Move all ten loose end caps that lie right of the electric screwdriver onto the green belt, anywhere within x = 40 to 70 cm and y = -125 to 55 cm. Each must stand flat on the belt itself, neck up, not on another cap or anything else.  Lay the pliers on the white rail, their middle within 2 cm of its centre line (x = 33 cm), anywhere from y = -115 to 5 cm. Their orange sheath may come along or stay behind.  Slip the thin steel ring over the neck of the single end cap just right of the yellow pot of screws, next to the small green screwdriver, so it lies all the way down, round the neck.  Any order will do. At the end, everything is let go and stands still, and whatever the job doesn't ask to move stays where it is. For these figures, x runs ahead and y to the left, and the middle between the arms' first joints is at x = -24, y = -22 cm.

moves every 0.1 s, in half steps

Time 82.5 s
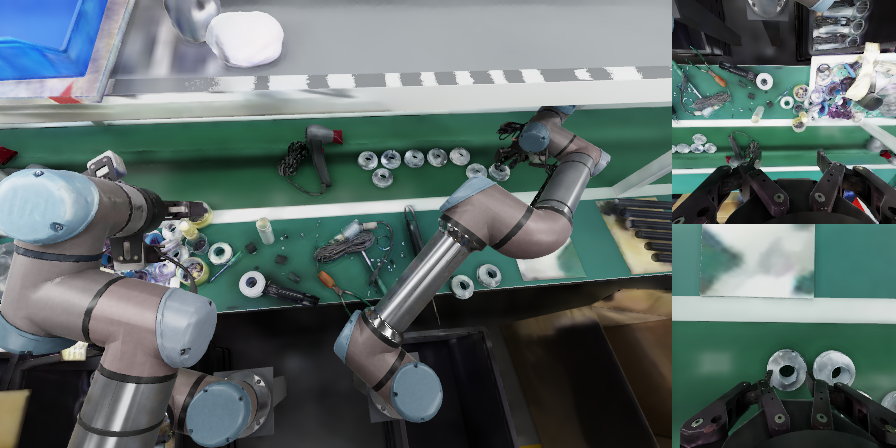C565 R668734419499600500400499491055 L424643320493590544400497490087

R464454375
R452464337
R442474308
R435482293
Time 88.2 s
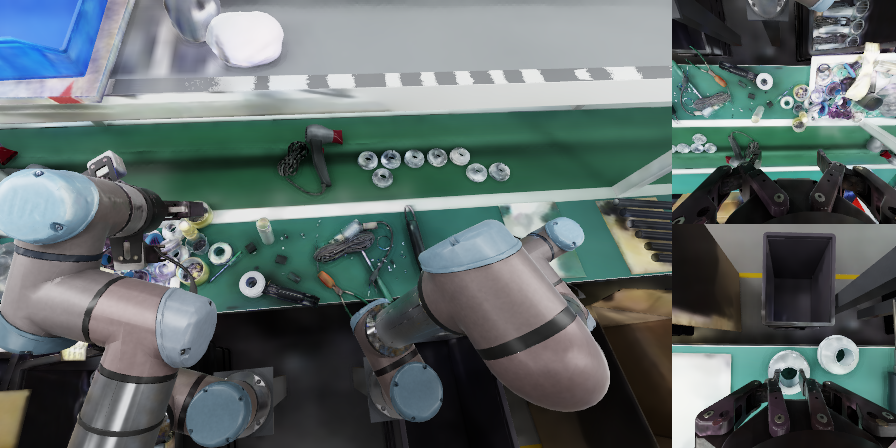C565 R635732317500600500400500491032 L424643320493590544400497490087

R440432599
R416452636
R399470662
R389484678
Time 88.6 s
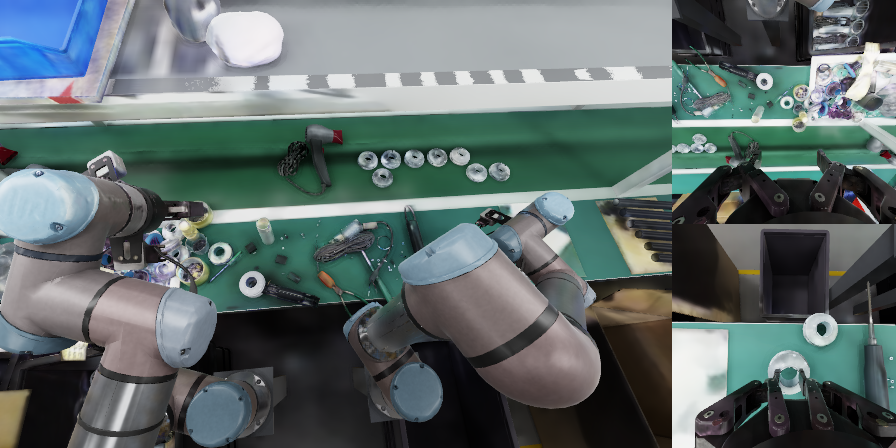C565 R629726329500600500400500491032 L424643320493590544400497490087

R382494689
R378498694
R377500695
R375502697
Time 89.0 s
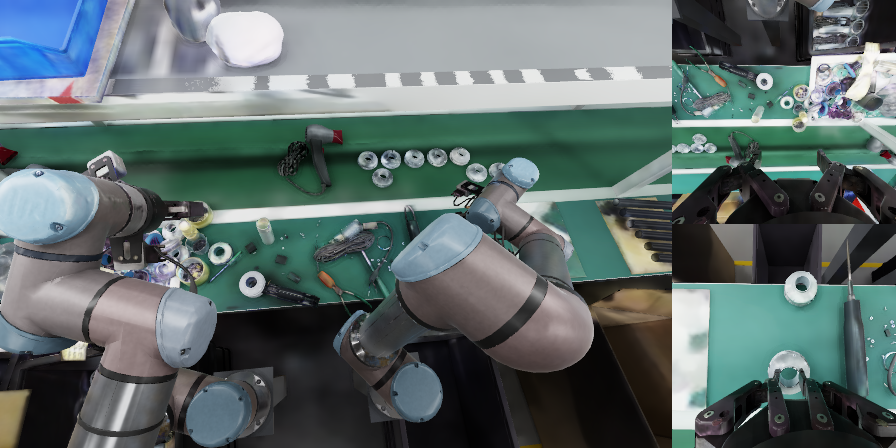C565 R613726355500600500400500491032 L424643320493590544400497490087

R372502696
R372502696
R372502696
R374502695
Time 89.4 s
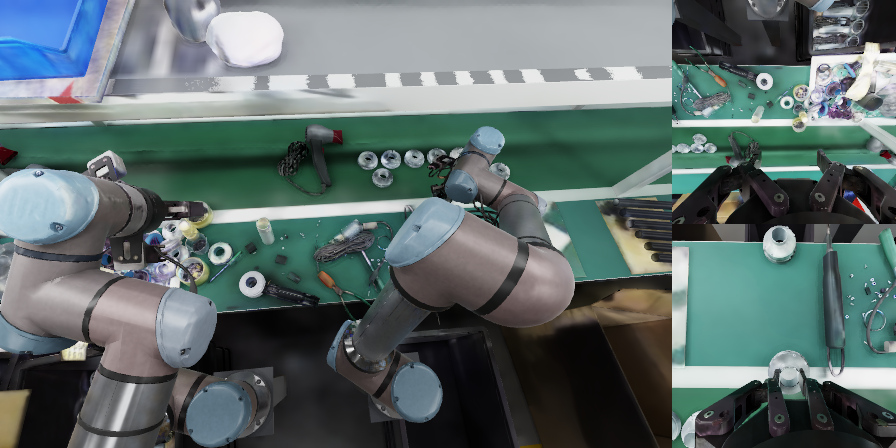C565 R598726378500600500400500491032 L424643320493590544400497490087

R374502695
R382510683
R388516671
R410536638
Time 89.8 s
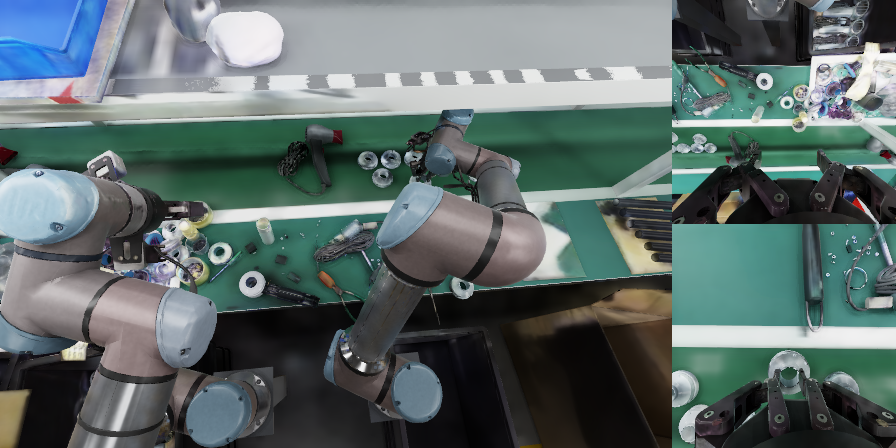C565 R585728400500600500400500491032 L424643320493590544400497490087

R428552609
R452558571
R470560542
R483544524500500500523
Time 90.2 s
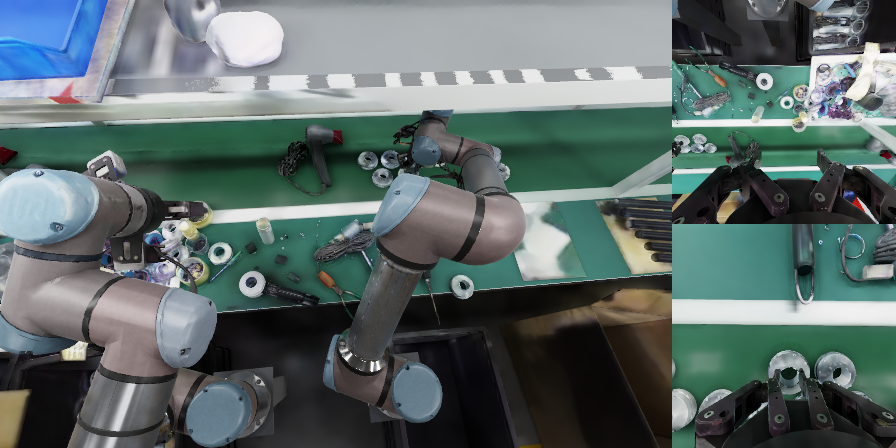C565 R578734410500600500400500491032 L424643320493590544400497490087

R492528512500500500523
R495516507500500500523
R498506504500500500523
R500502503500500500514
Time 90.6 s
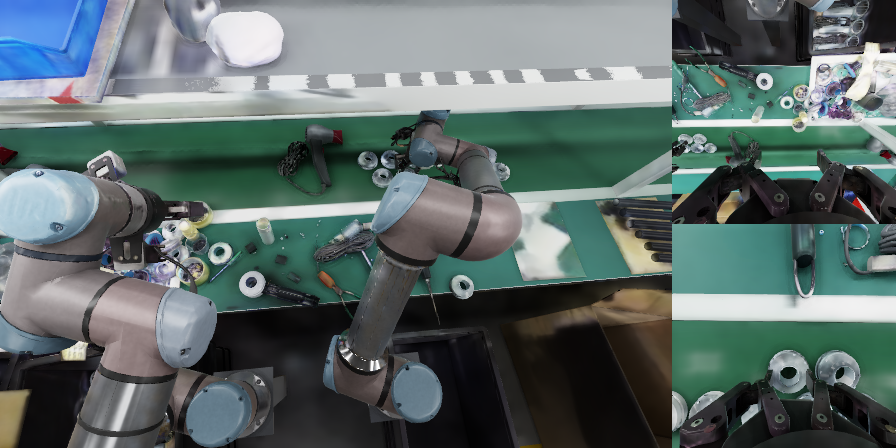C565 R577737411500600500400500491055 L424643320493590544400497490087

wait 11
R502480496
R502460493
R515450458
R526446423
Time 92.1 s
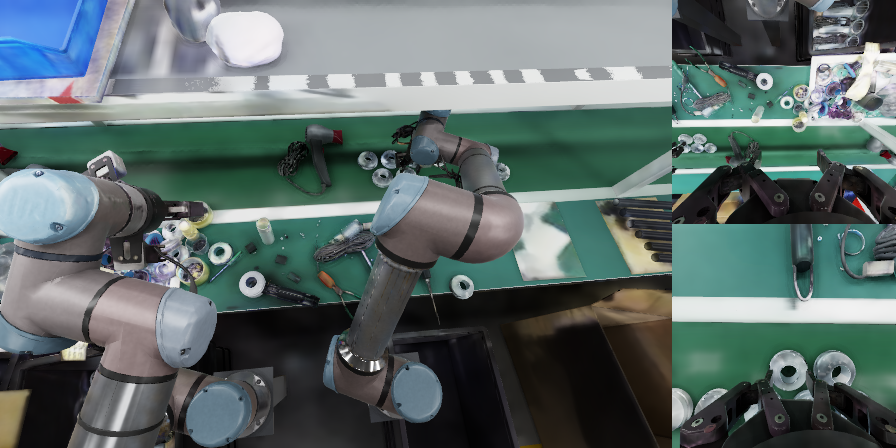C565 R578734410500600500400500491055 L424643320493590544400497490087

R543458374
R556470336
R564480311
R569486294
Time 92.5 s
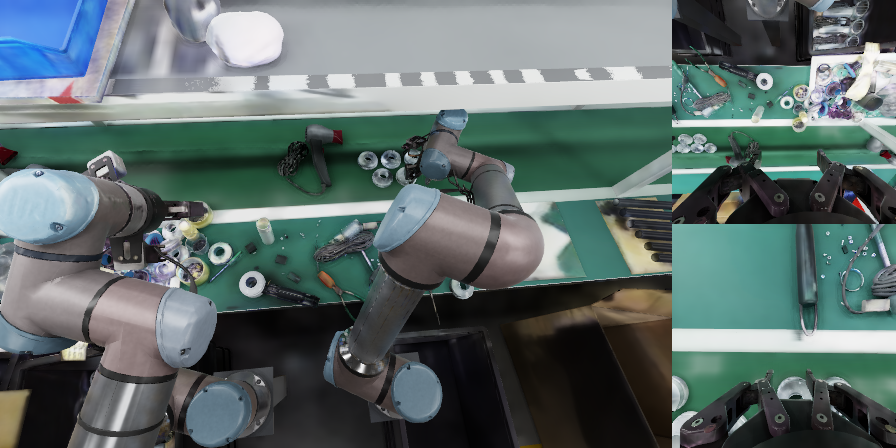C565 R584729392500600500400500491055 L424643320493590544400497490087

R570490286
R570492280
R572494279
R572494279
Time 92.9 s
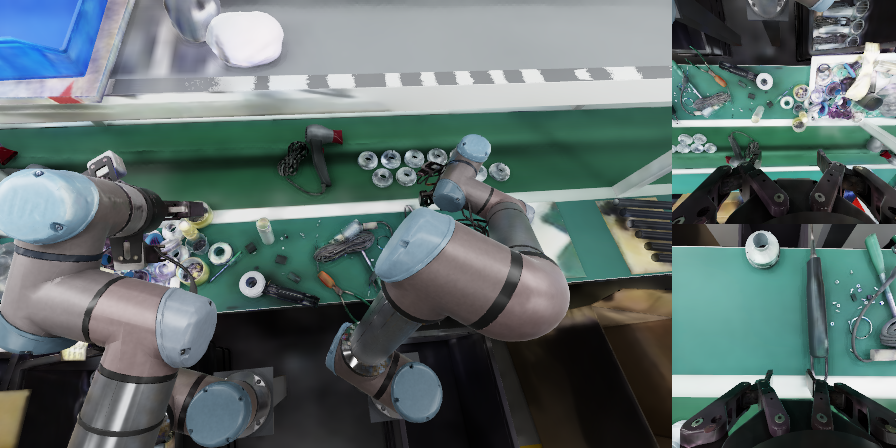C565 R593728366500600500400500491055 L424643320493590544400497490087

R572496279
R569496279
R569496279
R569494279
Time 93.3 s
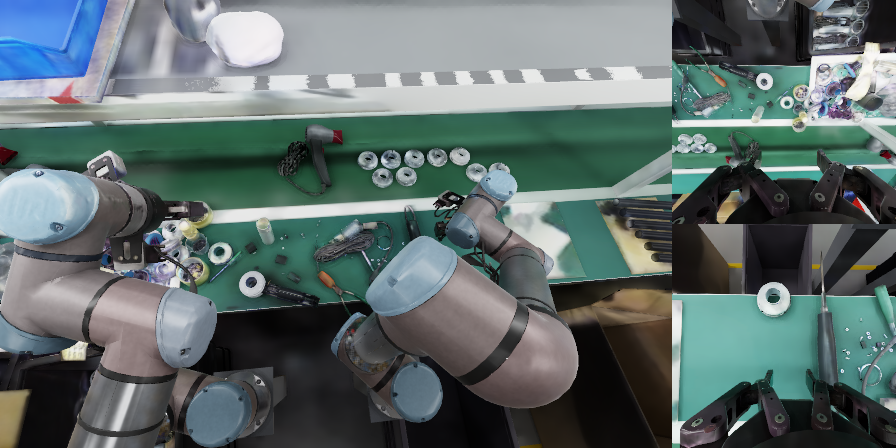C565 R602727340500600500400500491055 L424643320493590544400497490087

R565496290
R564496301
R550498335
R541498365
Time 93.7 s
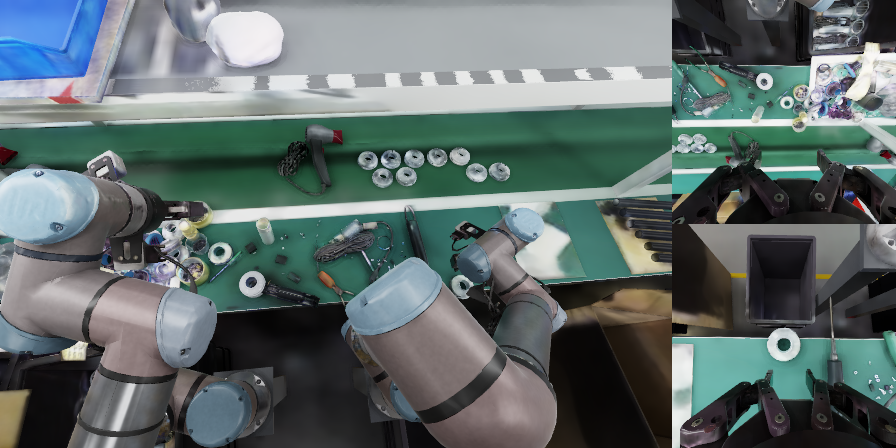C565 R609726316500600500400500491055 L424643320493590544400497490087

R526500410
R515500445
R508500468
R503500485
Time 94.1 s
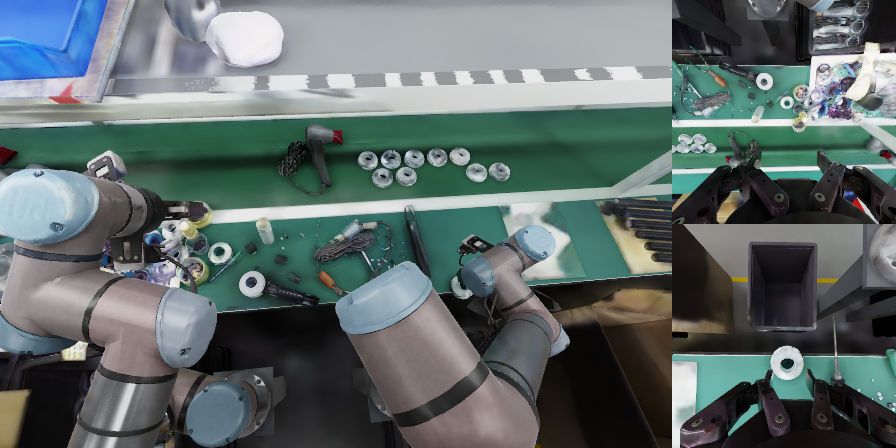C565 R612726308500600500400500491055 L424643320493590544400497490087

R501502492
R499502496
hold
hold
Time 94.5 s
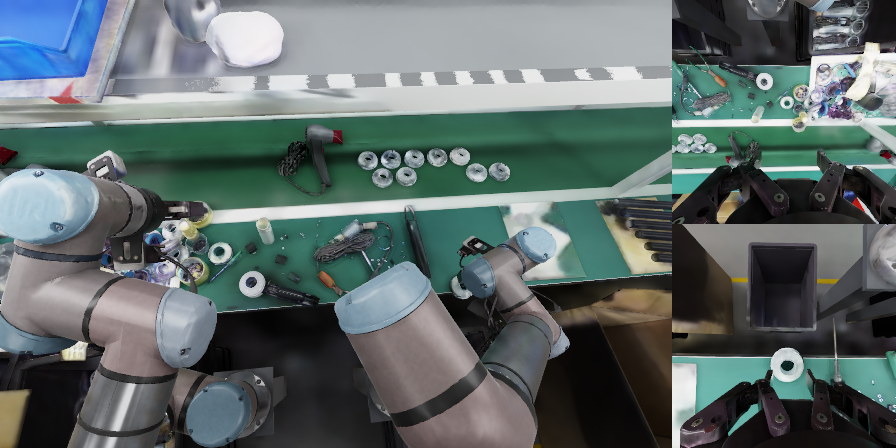C565 R612726307500600500400500491055 L424643320493590544400497490087

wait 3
R501512502
R501526502
R501542502
R501552502
R500554500
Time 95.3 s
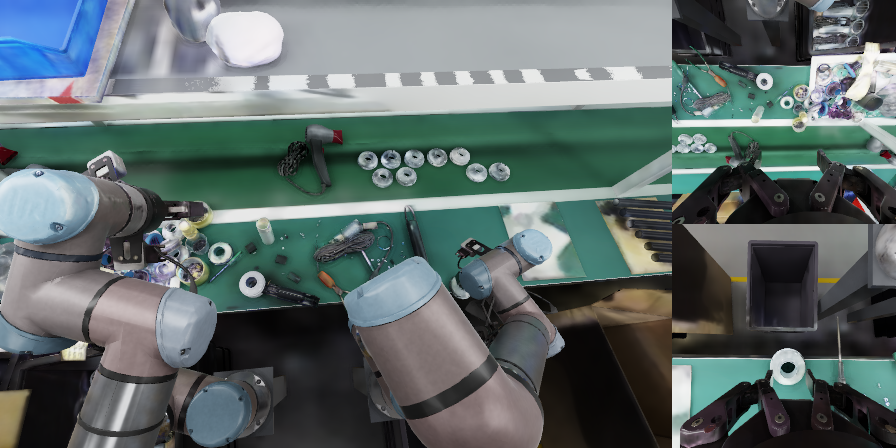C565 R612730307500600500400500491055 L424643320493590544400497490087

R500554500
R500544500
R500536500
R500526500
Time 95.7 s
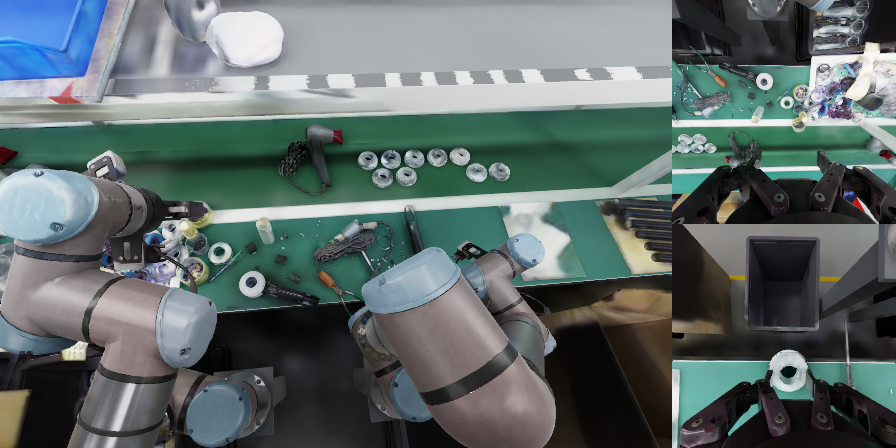C565 R612735307500600500400500491055 L424643320493590544400497490087

R500516500
R500510500501500502460
R500506500501500502460
R500504500501500502460
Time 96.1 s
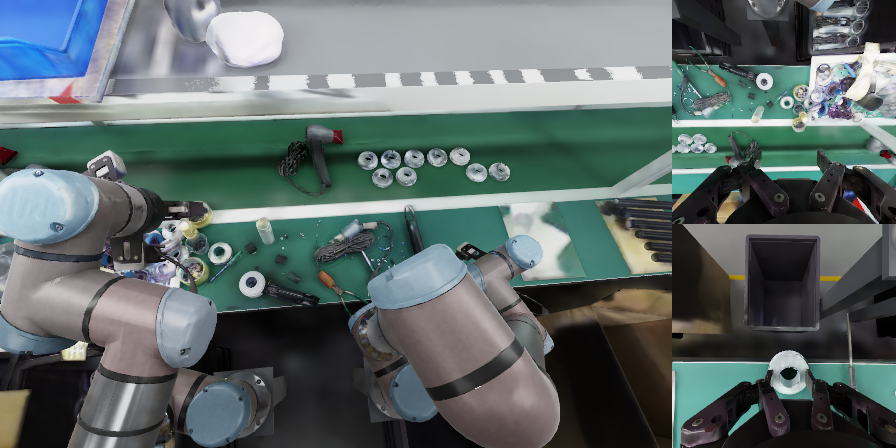C565 R612737307500600500400500491046 L424643320493590544400497490087

R500502500500500500460
R500500500500500500463
R500500500500500500467
R500500500500500500467
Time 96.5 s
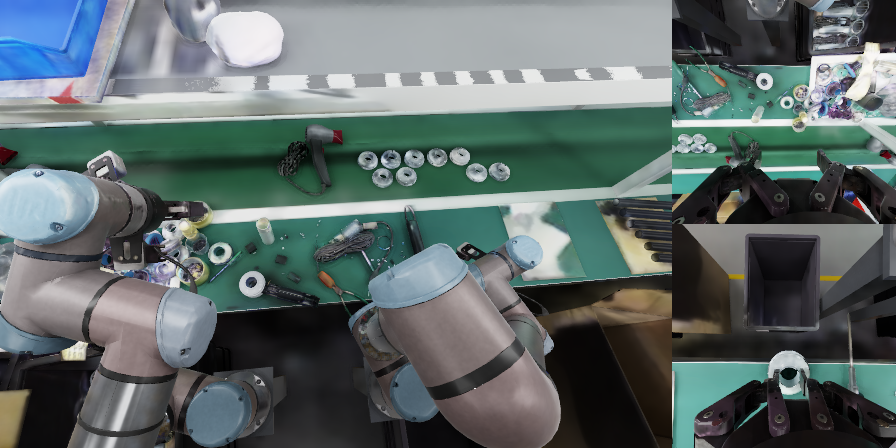C565 R612737307500600500400500491034 L424643320493590544400497490087

R500500500500500500467
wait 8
R500486500
R500472500
R492448509
R488426517
R463426550
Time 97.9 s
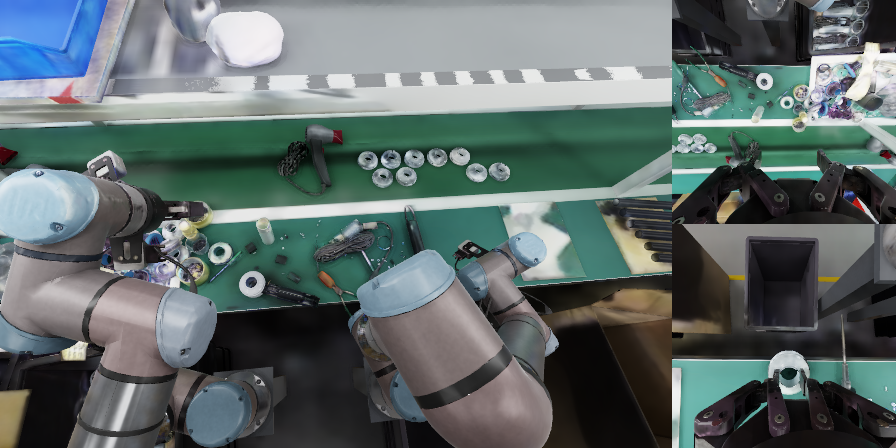C565 R611732308500600500400500491034 L424643320493590544400497490087

R440432576
R412452611
R392468634
R378482651
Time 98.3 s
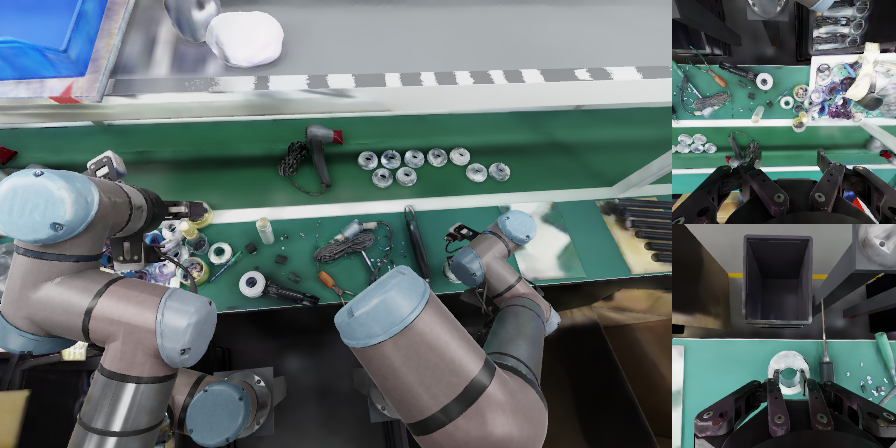C565 R602726319500600500400500491034 L424643320493590544400497490087

R368492662
R364498667
R361500669
R361502669
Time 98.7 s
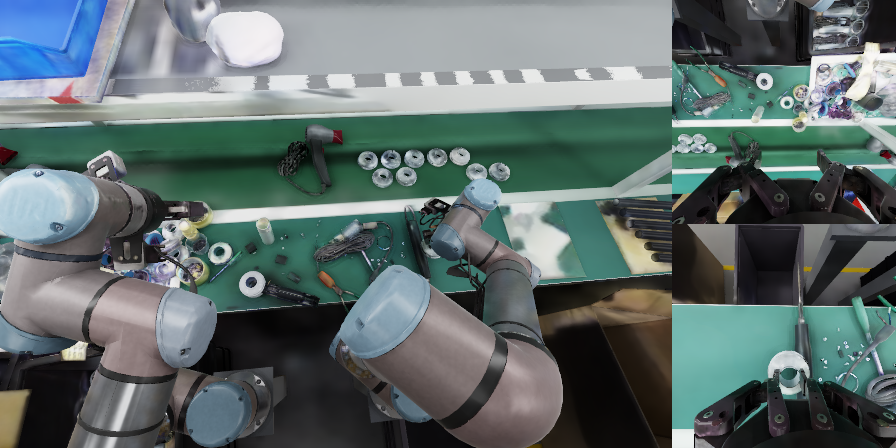C565 R587726339500600500400500491034 L424643320493590544400497490087

R360502671
R360502671
R358502669
R358502669
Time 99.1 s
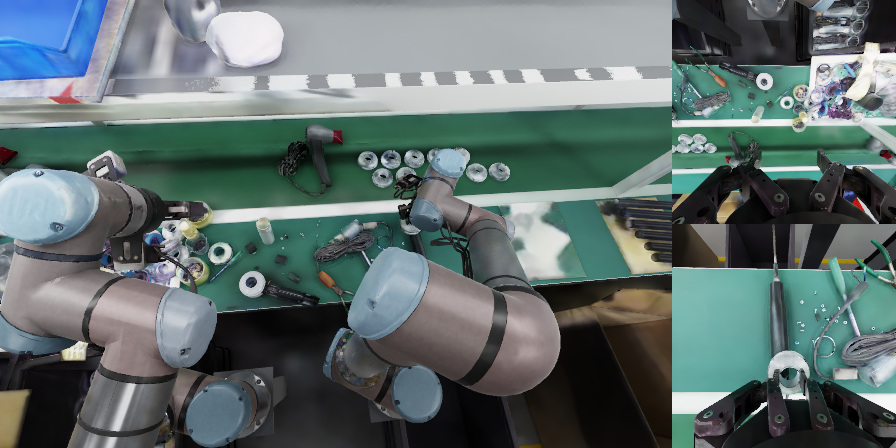C565 R571726359500600500400500491034 L424643320493590544400497490087

R358504669
R358504669
R358504669
R360504668
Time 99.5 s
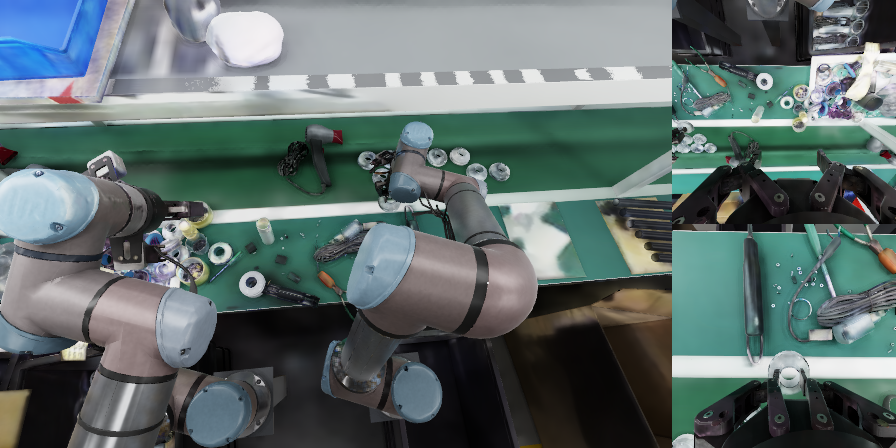C565 R556726377500600500400500491034 L424643320493590544400497490087

R362504666
R372512653
R380520642
R405538612
